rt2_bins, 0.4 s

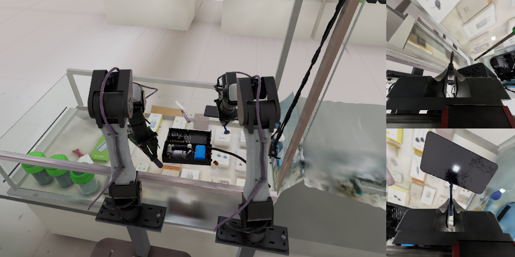R 466 -59 18, 49 18 -85, 36 -93 1, 7. L 228 188 20, -14 -19 -97, 77 -63 1, 16. Camera -370 -74 774, 71 13 -69, 18 -98 0

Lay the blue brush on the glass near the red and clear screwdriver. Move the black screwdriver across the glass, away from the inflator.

0 132 138 154 131 113 134 255 139 145 165 140 90 130 255
